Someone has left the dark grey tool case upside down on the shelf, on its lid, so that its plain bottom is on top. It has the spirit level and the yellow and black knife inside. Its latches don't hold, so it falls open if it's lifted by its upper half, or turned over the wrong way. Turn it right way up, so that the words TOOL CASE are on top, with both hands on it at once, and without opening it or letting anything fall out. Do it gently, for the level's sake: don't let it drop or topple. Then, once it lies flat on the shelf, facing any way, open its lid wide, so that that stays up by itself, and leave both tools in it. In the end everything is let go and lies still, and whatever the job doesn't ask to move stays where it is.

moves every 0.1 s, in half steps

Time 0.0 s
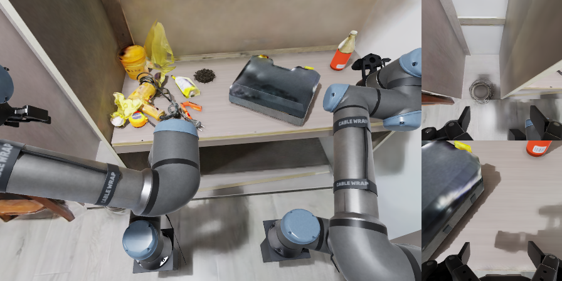C555 R619657402496589546600499510087 L370620354499589547600497507088

R500500500500500500460 L512498499500500502460
R500500502500500500460 L524494496500498504460
R498498502500498500460 L562490497501500510460
R498496504502496500490 L597488495501500514490
R497494508502494502460 L638488511502510520460
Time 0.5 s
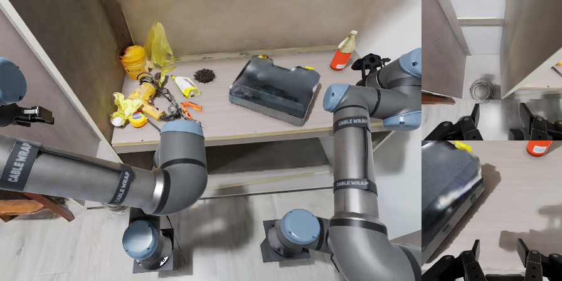C555 R619657402496589546599499510053 L377619353496588547600500507056

R495492510502492502460 L667492525502520524460
R495490512504490502460 L685496542504540526460
R495488514504490502460 L696500555504556528460
R493486515504488504460 L694500559506572527460
R493484517504486504473 L690498559506582525471
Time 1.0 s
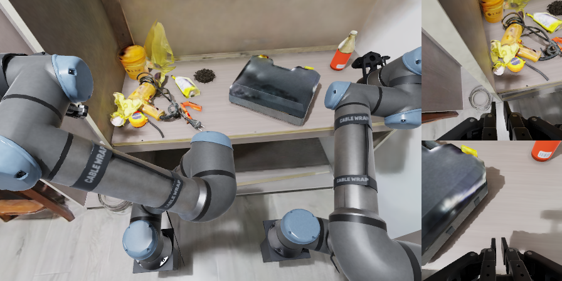C555 R618656404493588547599500515009 L404618360495587549598514486012

R492484519504486504488 L676496554508590521486
R492484519504486504493 L665494549509594519492
R492484519504484504500 L651492546509596517500
R492484519504484504500 L641490543509598515500
R490486519506484504500 L631488546509598513500
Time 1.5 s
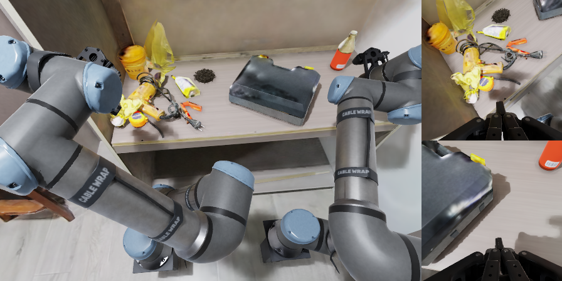C555 R617654407487587548597502523000 L428617367511585552578524443001

R490486519506484504500 L625488548509598511500
R490486519506486504500 L620490553509598509500
R492484519506486504500 L620490557510598507500
R492484519504486504500 L621494566512600507500
R492482519504484504500 L623496572512600505500
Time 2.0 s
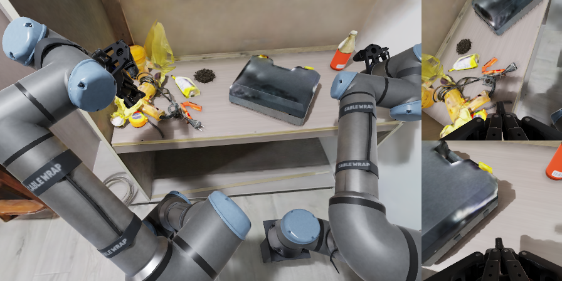C555 R616652409481585549595504530000 L446616376533583544539531413001

R492484519504484504500 L630502582512600505500
R492484519504484504500 L635508591514598503500
R490484519504484504500 L646516604514598503500
R490484519504484504500 L654522614516598501500
R490484519506486504500 L659530625516594501500
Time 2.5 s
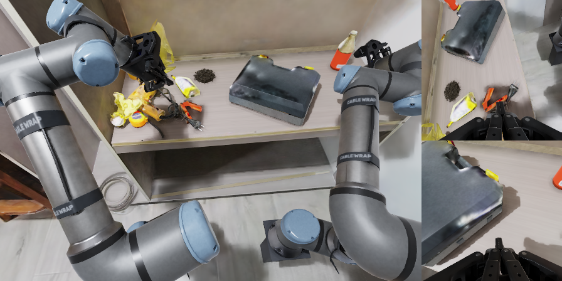C555 R614649412475584549592505538000 L466618390550582528491537408001

R492484519506486504500 L662536631516590499500
R492484519506486504500 L660544637516582499500
R492484519504484504500 L658550643516576497500
R492484519504484504500 L651554648518568497500
R492484519504484504500 L645558654518564497500
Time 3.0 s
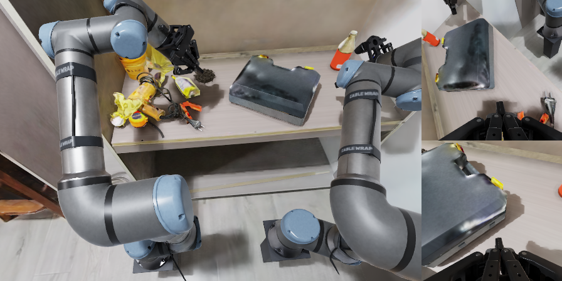C555 R613647415469582548589506546000 L489624411559580511454544423001

R490484519504484504500 L634562659518558495500
R490484519504486504500 L626564664520552496500
R491486517504486502500 L615568671520548496500
R493486517504486502500 L609568677522544496500
R493488515504488502500 L599566672522540496500
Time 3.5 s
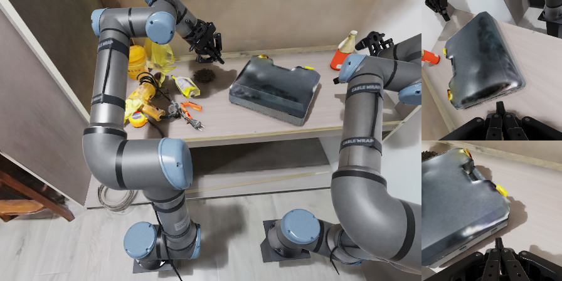C555 R612645418464581547585507552000 L507633436563578502437552443001

R495488514504488502500 L591564668523536494500
R495490512504490502500 L579556645520532496500
R495490512504492502500 L569548626518526495500
R497492508502494502500 L553536594514520497500
R498494506 L541528569510516497500
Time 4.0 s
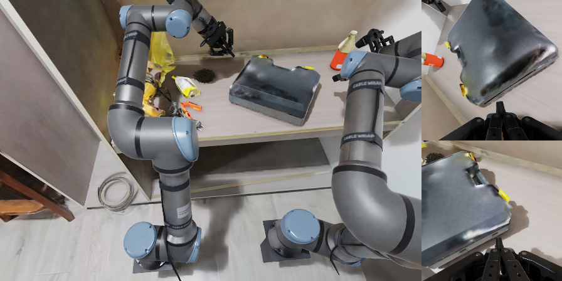C555 R611644420461579547582507557000 L518641457565576500430559459001

R500496504 L527518544508510499500
L516510525504506498500
L509506513
L506502506
L504500502
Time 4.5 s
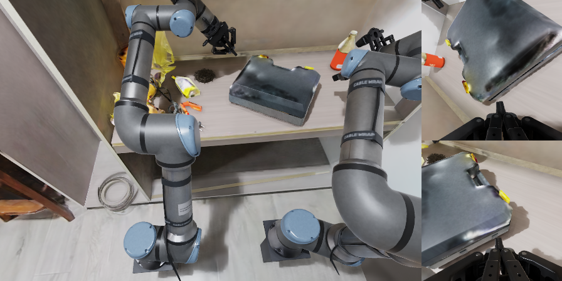C555 R611643420460579547582507557000 L521643461565576500430560462001

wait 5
R498508504 L504512502
R496514506502498500500 L510524503498500502500
R491528511 L518548505496500504500
R487542515 L523568508494500504500
R485550517 L527584510492498505500
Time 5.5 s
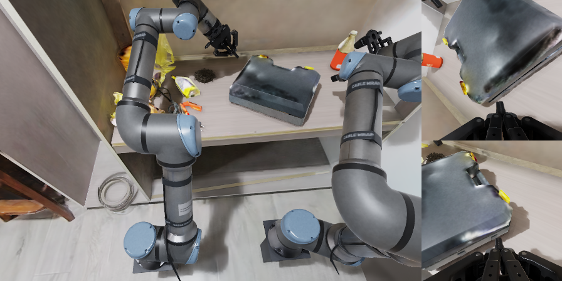C555 R610646421460579547581507558000 L523648462565576499429559462001

R485556519 L529594514490498505500
R485560519 L529600516490498505500
R487562517 L529602518490500505500
R487562517 L527598518492500505500
R487558515 L527594516492500505500
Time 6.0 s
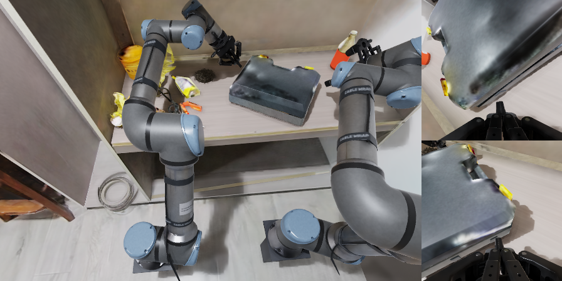C555 R608654424460579547581507558000 L527662465563578496428556459001

R485550515 L525582512494500504500
R483540515 L526570506494500504500
R483530513 L522552502
R485520511 L520538498
R489514507 L514524497
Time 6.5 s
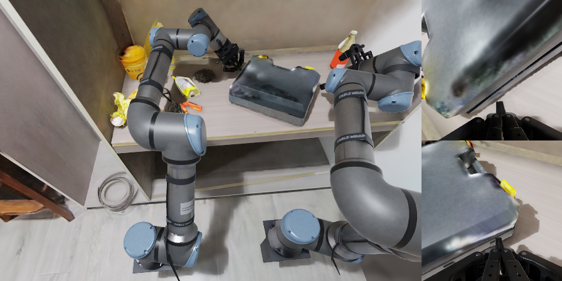C555 R606659426460579547581507558000 L531671466562579493427554458001

R492508503 L508514497
R496506502 L504508498
R498504502 L500506498
L500504500
L498504500
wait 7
R498500500 L502500500
L502500498
R496500502 L504500498
R494500502 L504500498
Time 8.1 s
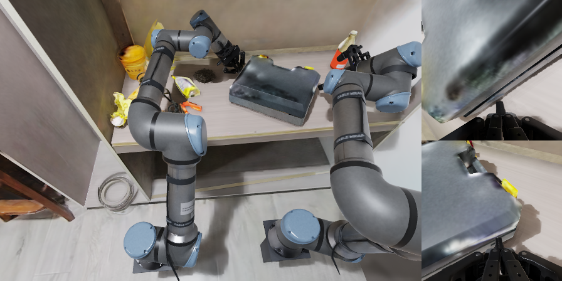C555 R605661426460579547581507558000 L532673465561579493427553457001

R494500502 L506498496
R496498502 L506498498
R496498502 L506498496
R494498502 L506498496
R494498502 L506498496
R494498502 L508496495
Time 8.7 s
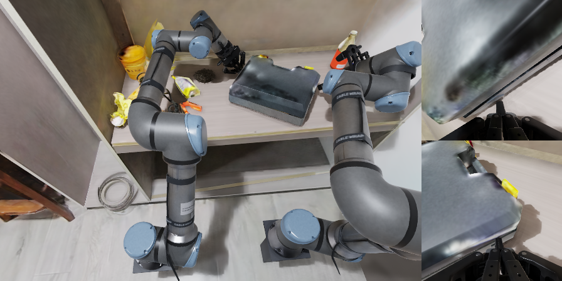C555 R605661427460579547581507558000 L532673465561579493427553457001

R494498502 L508496495
R492498503 L508496495
R492498503 L508496495
R492498503 L508496495
R492498501 L510496495
R492498501 L511496493
R494498502 L511496493
R492494501 L510492495
R492490499 L510488495
R492484505502496502500 L508482497502500498500
R491480511504494500500 L506478500502498496500
R491474517504492500500 L506472502504496496500
R488474521506492500500 L502468504506494496500
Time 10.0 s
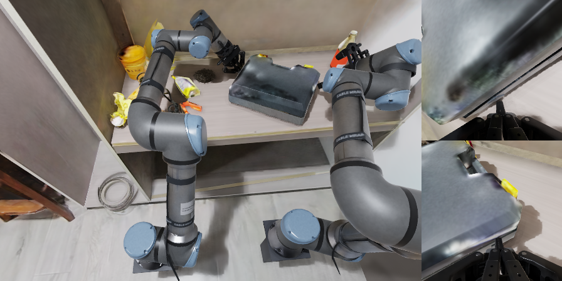C555 R605659427460579547581506558000 L532673466561579494427553457000

R488472523506492500500 L502466504506494494500
R486472525506492500500 L500468504506494496500
R486472525506490500500 L500468506504494494500
R486472525504490498500 L500466506504494496500
R486472525504490498500 L500466506504494494500
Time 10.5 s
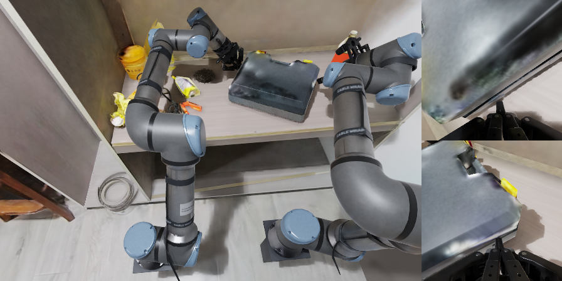C555 R604655431459578547579504562000 L530669468562579499429555455000

R486472525504490498500 L500466506504494496500
R486474527506492498500 L502466504506494494500
R486474527506492500500 L502466504506494494500
R488478523504492500500 L504470502504496496500
R486476523504492500500 L504468502504496496500
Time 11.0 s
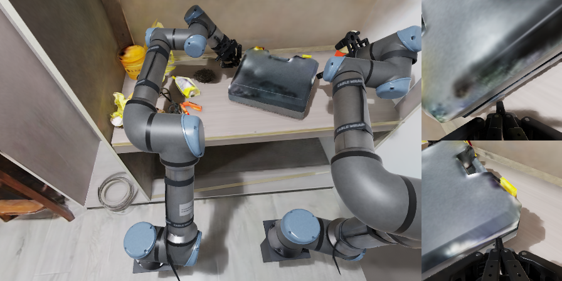C555 R603652434459578548577501564000 L528666469563578503432557454000

R486476523504492500500 L504468504504496496500
R486476523504492500500 L502466504506496496500
R486474525506492500500 L502462506506494496500
R484474525506492500500 L502462506506494496500
R484474527506490500500 L502464506506494496500
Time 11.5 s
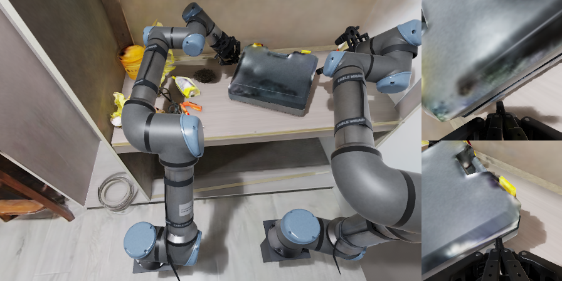C555 R602649438458577548575499567000 L527662471563577506434558453000

R484474527506490500500 L502464506506494496500
R484474527506490500500 L502464506506494496500
R484472527506490500500 L502464504506496494500
R484472527504490500500 L502464504506496494500
R484472527504490500500 L502464504504496494500
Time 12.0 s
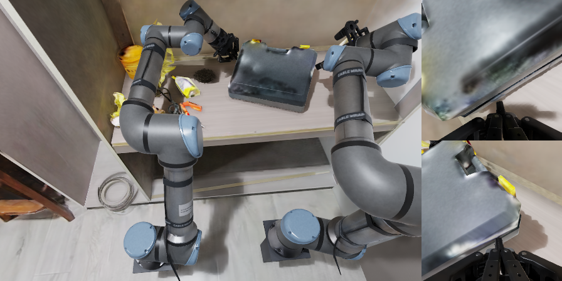C555 R602646441456576548572497570000 L525659473563577511436560452000

R486474527504492500500 L502464504504494494500
R486478521504492500500 L504470502504496496500
R486478521504492500500 L504468502504496496500
R486478521506492500500 L504468504506496496500
R484478523506492500500 L504466504506496496500
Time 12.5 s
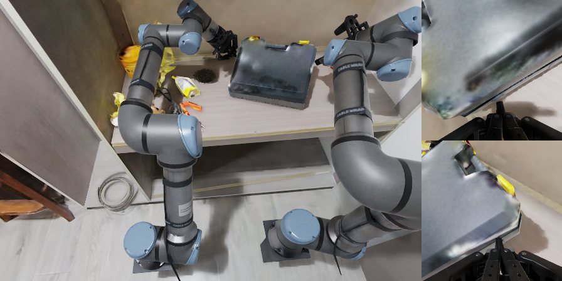C555 R601643445456576548570495572000 L524656474564576514438561451000

R484476525506492500500 L502464506506496496500
R484476527506492500500 L502462506506494496500
R484474527506490500500 L502462506506494496500
R484474527506490500500 L502460506506494496500
R484474527504490500500 L502462506506494496500
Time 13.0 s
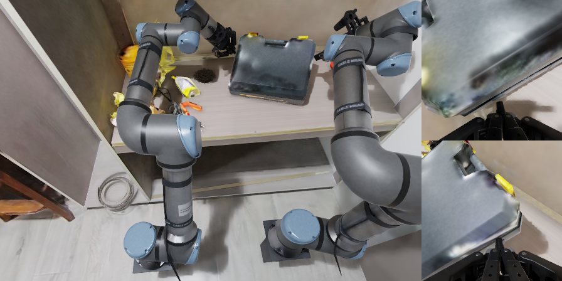C555 R600640448455575548567493574000 L523653476564575517440562450000

R484474527504490500500 L502462506506494496500
R484476529504490500500 L502462506506496496500
R484476529506490500500 L502462506506496496500
R482476529506490500500 L502462506506496496500
R484478523506492502500 L502464504506496496500
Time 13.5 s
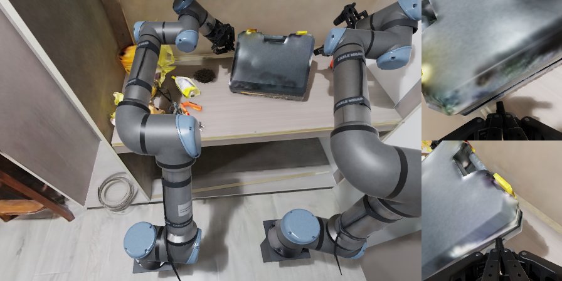C555 R600637452453574548564491576000 L521649478564574522443564449000

R482478523506492502500 L502464502506496498500
R482478525504492502500 L502464502506494498500
R482478527504490502500 L502464504506494498500
R482478529504490500500 L500464504508494497500
R482480529506488500500 L500464504508494497500
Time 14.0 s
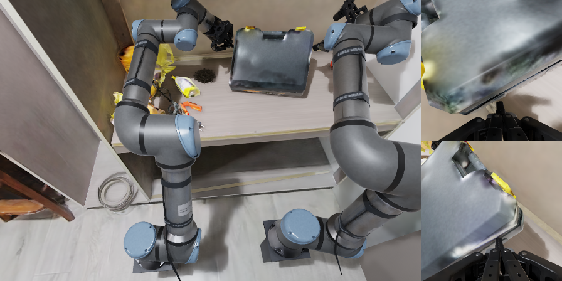C555 R599635456452573548561489578000 L519646480563574526445565449000

R482480529506488500500 L500462504508494497500
R482480529506488500500 L500466504506494496500
R482478529506490500500 L500466504506494496500
R482478529506490502500 L500466504506494498500
R482478529506490502500 L500464504506494498500
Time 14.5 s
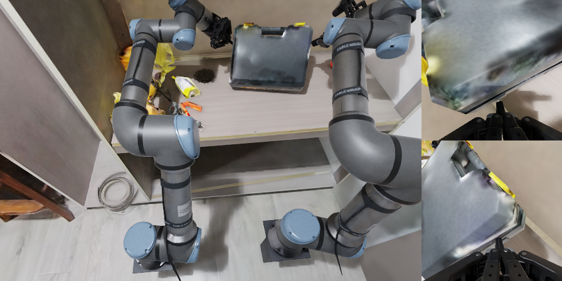C555 R598632460450572548558487581000 L517643481562572530447567448000

R482478529506490502500 L500464504506494498500
R482478529506488500500 L500462504506494496500
R484482523504490500500 L504468502506496496500
R482484523504490500500 L502470502506496496500
R482486525504490502500 L502470502506494498500
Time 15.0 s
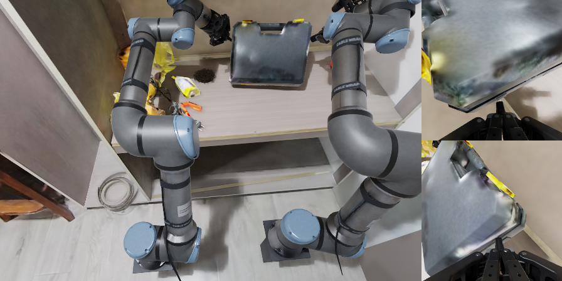C555 R597630464448571547554485583000 L516640483561571534449568448000

R482486527504490502500 L502472502504494498500
R480484529504490502500 L500472502504492498500
R480484529504490502500 L500470502504494498500
R480486531504488502500 L500470500504492498500
R480488531502488502500 L498470500504492498500
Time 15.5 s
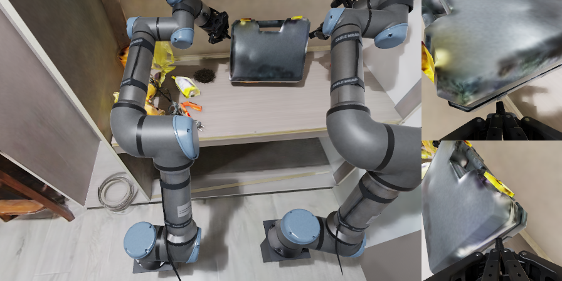C555 R596629468446571546551484584000 L514637484559571538452569446000

R480488531502488502500 L498472500504492498500
R480490529502488502500 L500474498504494498500
R480490529502488502500 L500476498504494498500
R480492529502488502500 L500478498504494498500
R480492529504488500500 L500476500504492498500
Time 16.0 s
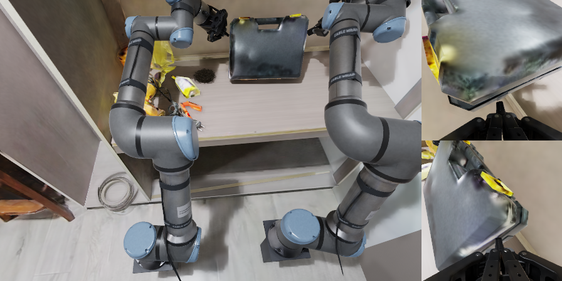C555 R595628472444570544547483587000 L512635485557571542454570445000

R480492527504490500500 L500478498504494498500
R478492526504488502500 L500478500504494498500
R478492528502488502500 L500478498504494498500
R478492528502488502500 L500476500504492498500
R478494526502488502500 L500478498504494498500
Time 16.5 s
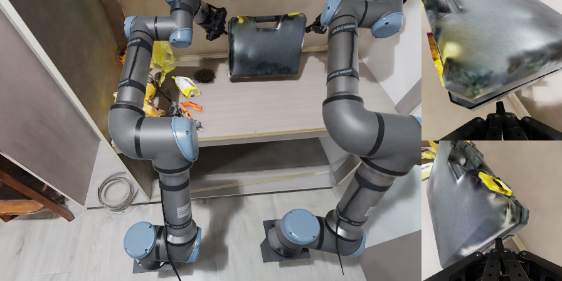C555 R593628476442570542542482589000 L510633486555570545457570443000

R481494519502492502500 L504474496504496498500
R483492511504494502500 L506472494
R486490503504496502500 L509470493
R486490497504496502500 L511468491504502498500
R489488491506496502500 L511466485506502498500
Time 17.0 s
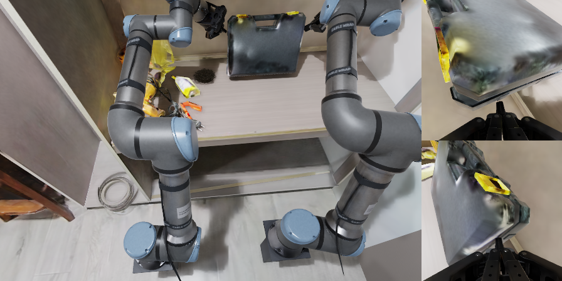C555 R593627478441569541540481589000 L509632486554570547458571443000

R489486485506498502500 L514466481506502498500
R490488479506498502500 L514466473508502499500
R492490473508498503500 L517470467510502499500
R492492471508498503500 L517478463510502499500
R494496469506498500500 L517486463508502499500
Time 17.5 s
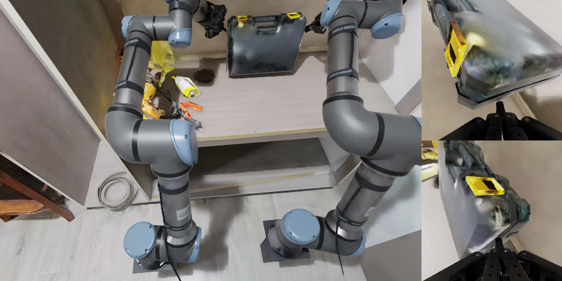C555 R593627476441569542540480589000 L509629484554568549458572445000

R493500465506498500500 L517490463506502498500
R489502459506498502500 L517494463
R489502459506498502500 L515496463
R491506463 L517498463
R491508465 L517498463
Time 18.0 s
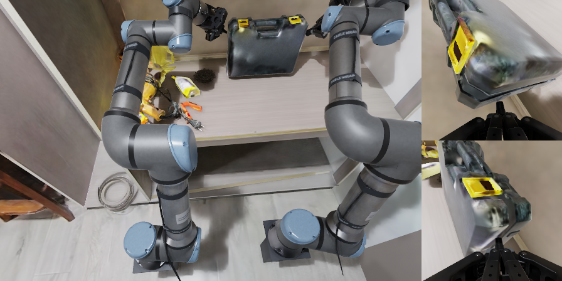C555 R593628471441568544540478589000 L509629480554567551458573446000

R492508467 L517498463
R492508467 L517498461
R492508467 L517498461
R494506467 L515498459
R494506467 L515498459
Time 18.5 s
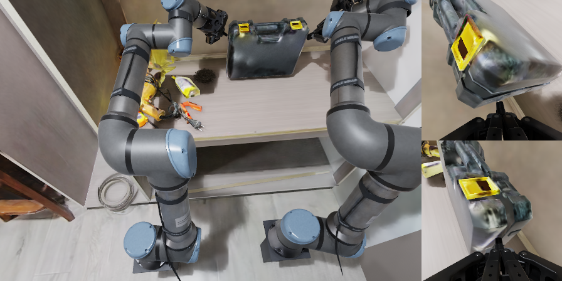C555 R593630467441567544540477589000 L510629475554567551459574446000

R494506467 L515496459
R494504467 L515496459
R494504469 L515494461
R494502469 L515494461
R494500469 L515494461
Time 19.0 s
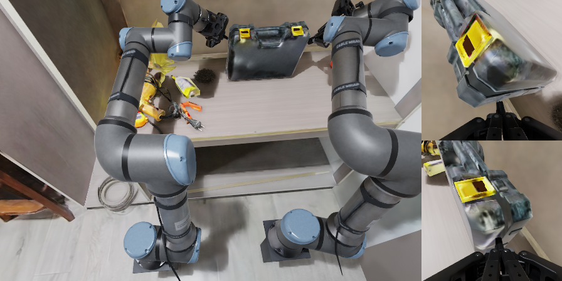C555 R593632462441568544540478589000 L510629470554567551458573446000

R494498469 L515494461
R494498467 L515494461500504498500
R494498467 L515494459
R494500467 L515496459
R494502467500498502500 L515498459
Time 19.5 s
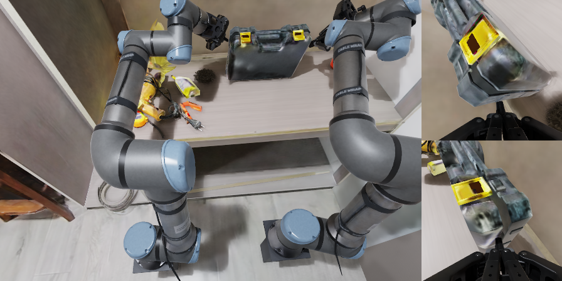C555 R593632457440567544540478589000 L510629465554567551458574447000

R494502467 L515498459498504498500
R494504467 L515500459
R495504465498498500500 L515500459
R495504465 L515500459
R496504472 L515500463
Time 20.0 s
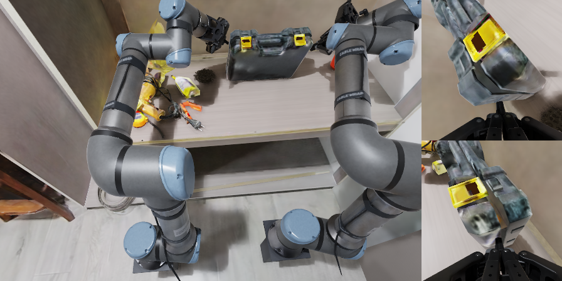C555 R594633452440568543540478589000 L510629460554567550458573446000

R496504472 L515502463496502500500
R496504472498500502500 L515502463
R496502470 L515502463
R496502468496500502500 L515502461
R496502468 L515502459
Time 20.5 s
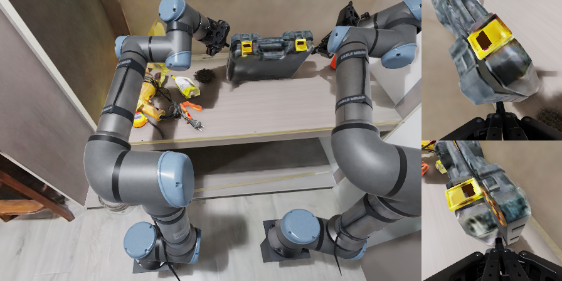C555 R594634448441568543540479589000 L511629455554568549458573445000

R496502468 L513502459496502498500
R496502468 L513500459
R496500468498498502500 L513500459
R496500468 L513500459
R497500466 L513498459496504498500
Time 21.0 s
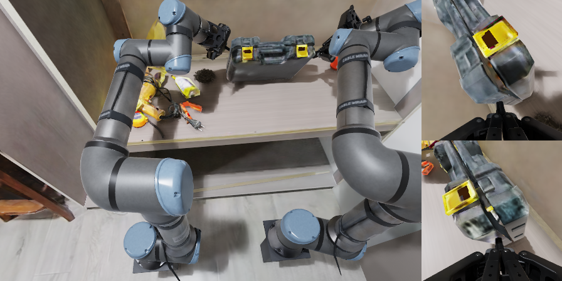C555 R594636444441569541540481590000 L511630450554569548459572444000

R497498466498498500500 L513498459
R494498467 L513498461
R494498467 L513498461
R494500467498500500500 L515498461496502498500
R494502467498500502500 L515498459
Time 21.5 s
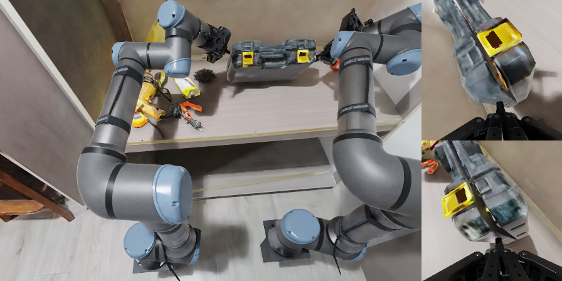C555 R594636439441570540540482590000 L511630446554569547459571443000

R494502467496500502500 L515498459
R494500467 L513498459496502500500
R494500467 L513498459
R494500467496498502500 L513498459496504500500
R494500467 L513498459
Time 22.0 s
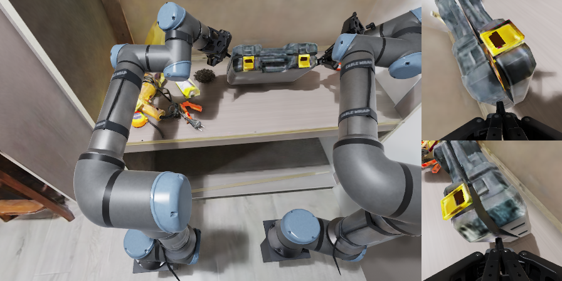C555 R594637434441571539540484590000 L511631441554571546459570441000

R494500467 L513500459496504498500
R496500468496498502500 L513500457
R496500468 L515498457496502498500
R496500468 L515498459
R496500468496500500500 L515500459494502498500
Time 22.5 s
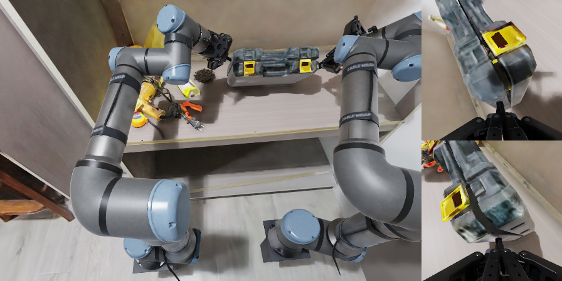C555 R595638430441571537540486591000 L512631436554571544459569440000

R494502467 L513500461
R494504467 L513500459496502498500
R494504469496498502500 L513502459496504498500
R496504470 L513502459
R496504470 L513502459496504498500
